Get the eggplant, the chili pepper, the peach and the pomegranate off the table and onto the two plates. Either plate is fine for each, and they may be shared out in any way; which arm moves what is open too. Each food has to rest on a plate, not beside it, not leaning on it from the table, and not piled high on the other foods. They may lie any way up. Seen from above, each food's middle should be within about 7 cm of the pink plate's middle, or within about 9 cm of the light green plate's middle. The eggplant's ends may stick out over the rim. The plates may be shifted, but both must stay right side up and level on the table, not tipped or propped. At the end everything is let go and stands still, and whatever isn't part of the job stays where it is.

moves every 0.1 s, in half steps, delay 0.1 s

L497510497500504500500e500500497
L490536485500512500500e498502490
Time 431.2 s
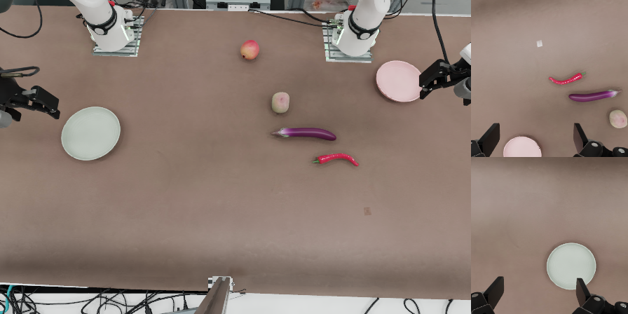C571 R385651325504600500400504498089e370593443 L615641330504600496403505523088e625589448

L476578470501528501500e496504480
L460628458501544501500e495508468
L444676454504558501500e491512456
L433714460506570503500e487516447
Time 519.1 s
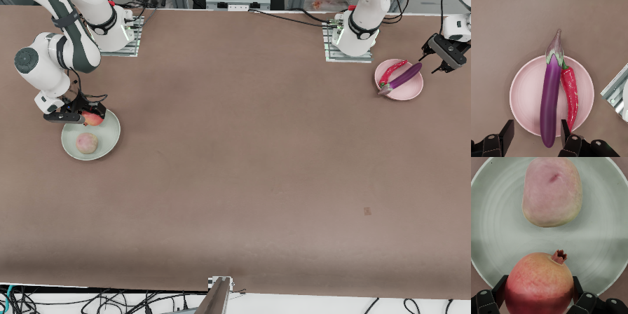C571 R362748373504600501400504508078e369592446 L676718410492599508438489578060e627592495

R486508479499498507490
R491506489
R496504496
hold
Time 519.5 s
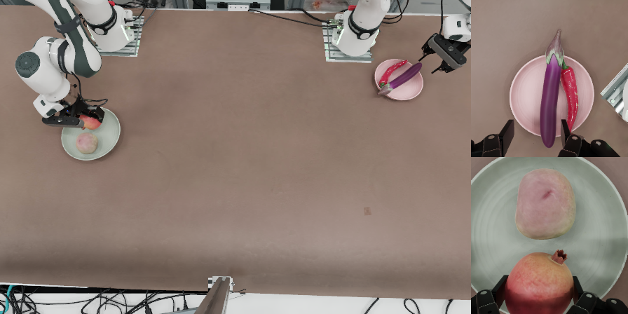C571 R360750371501600501400501507078e371593444 L676718410492599508438489578060e627592495

hold
hold
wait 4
R501498501500498500514
R501498501500498500511
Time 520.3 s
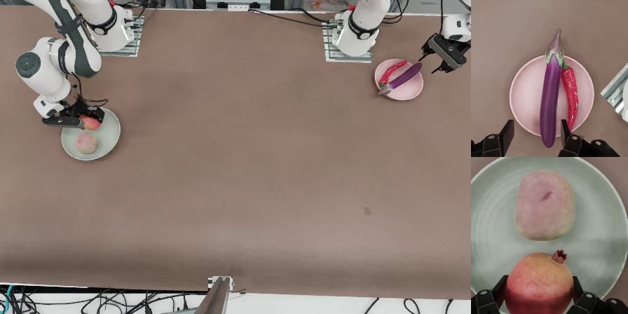C571 R360750371501600500400501507078e372593443 L676718410492599508438489578060e627592495

R501496501500500500511
R499496501500500500507
R499480501
R499464501
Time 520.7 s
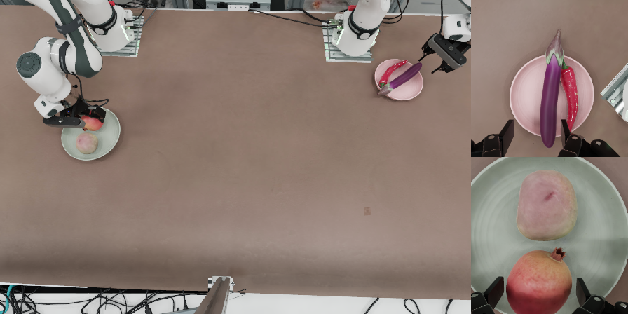C571 R360750371500600500400500505089e371593444 L676718410492599508438489578060e627592495

R501434501
R509404505500504494500
R515366511500506492500
R517338513498506487500
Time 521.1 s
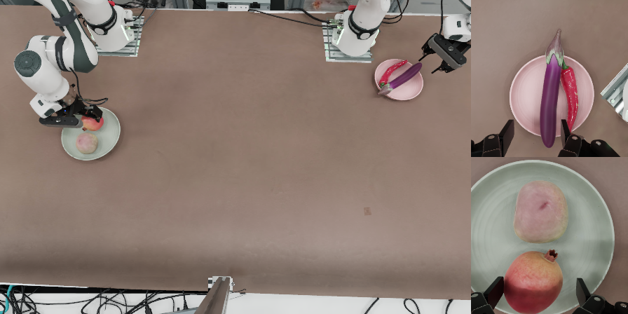C571 R358742369495600501400495504089e365591451 L676718410492599508438489578060e627592495

R516344515498506487500
R509362517498506487500
R505408518498506490500
R503448517498506496500
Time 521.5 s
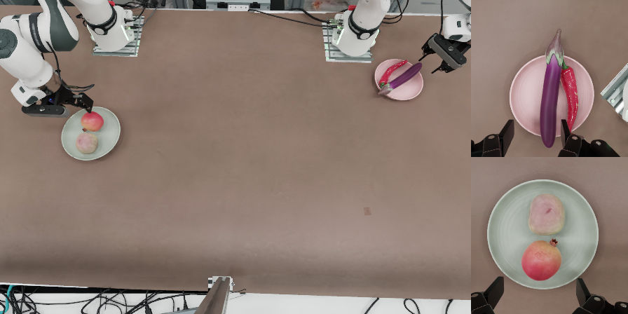C571 R360724369500600501400500505089e354588465 L676718410492599508438489578060e627592495

R502476515
R501490514
R499492516
R499492516
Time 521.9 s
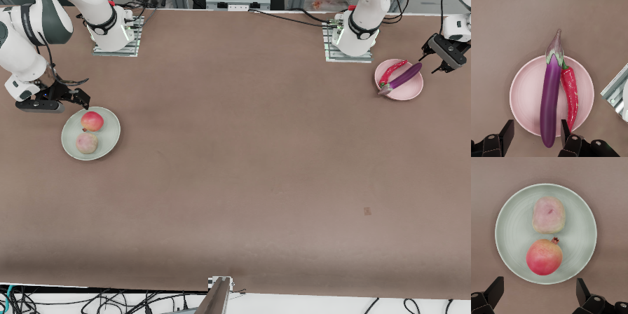C571 R360720369501600500400501505089e351589469 L676718410492599508438489578060e627592495

R496494516
R496494516
R496494516
R496494516
R496494516
R499492513
R502492510
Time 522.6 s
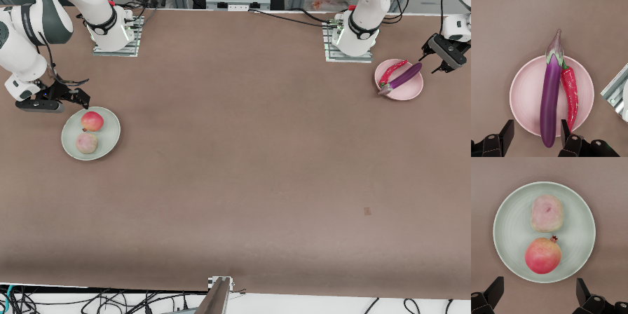C571 R359721370500600501400500507089e351588470 L676718410492599508438489578060e627592495

R503492508
R505492507
R505492507
R505492507
R506492505
R506492505
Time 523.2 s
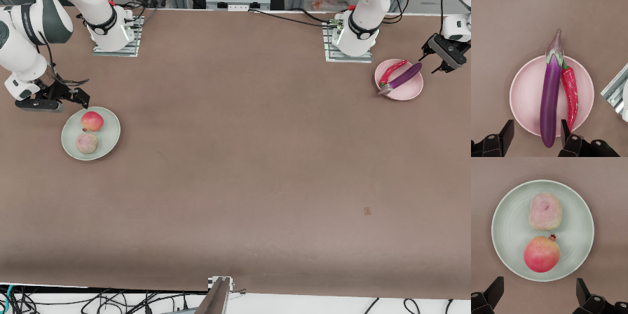C571 R359721370500600501400500507089e351588470 L676718410492599508438489578060e627592495

R504494504
R503496503
hold
hold
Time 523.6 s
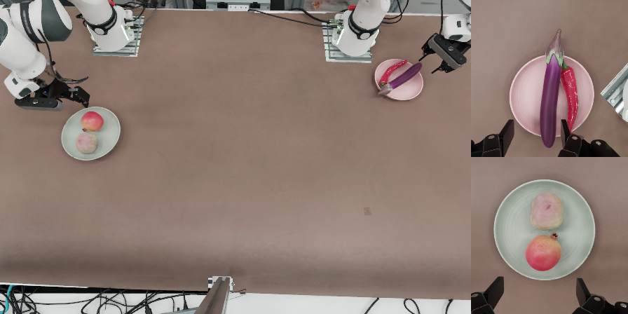C571 R360720371500600500400500507089e350589471 L676718410492599508438489578060e627592495

hold
hold
hold
hold
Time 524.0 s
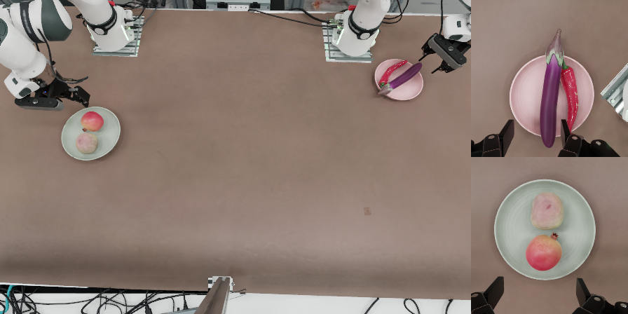C571 R360720371501600500400501507089e350589471 L676718410492599508438489578060e627592495

hold
hold
hold
hold
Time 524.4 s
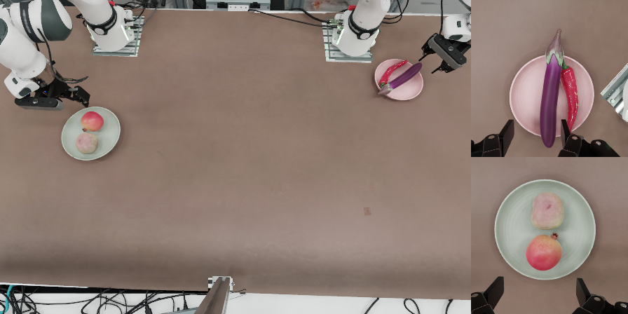C571 R360720371501600500400501507089e350589472 L676718410492599508438489578060e627592495

hold
hold
hold
hold
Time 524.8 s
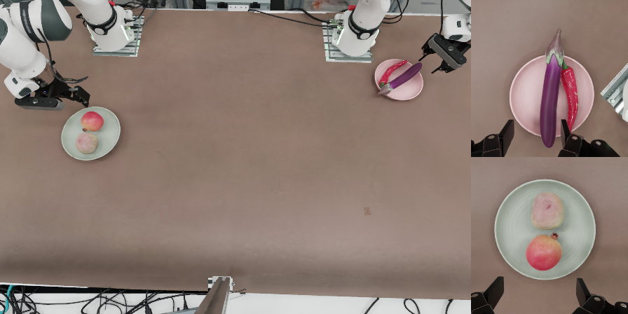C571 R360720371501600500400501507089e350589472 L676718410492599508438489578060e627592495

done
